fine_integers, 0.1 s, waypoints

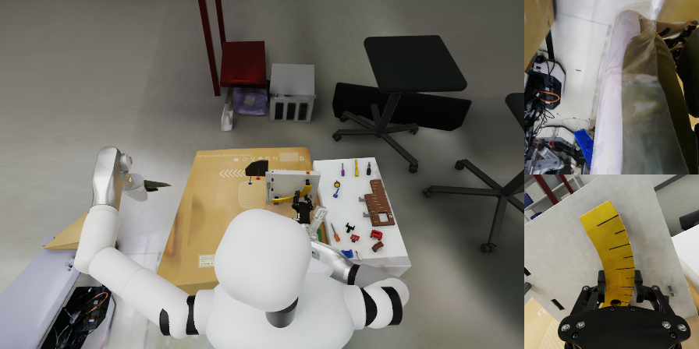R 514 -143 102, 100 -4 7, 0 -89 -47, 30. L 485 525 150, 2 8 -100, 20 -98 -7, 70. Camera -160 33 1250, 56 -1 -83, -4 -100 -1
51355,-14310,10242,-18778,5022,-20366,3033,48464,52471,14960,-30501,-3109,-364,7040

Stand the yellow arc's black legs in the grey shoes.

50259,-14201,9253,-18145,4787,-20958,0,48464,52471,14960,-30501,-3109,-364,7040
